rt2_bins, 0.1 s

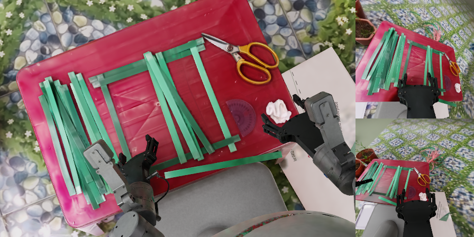R 259 -213 216, 80 15 -58, 18 -98 -1, 70. L 308 100 113, 69 -15 -71, 17 -92 36, 70. Camera 164 55 1179, 16 -6 -98, -36 -93 0

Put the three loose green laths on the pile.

0 128 128 128 128 128 128 0 126 102 118 125 143 123 0
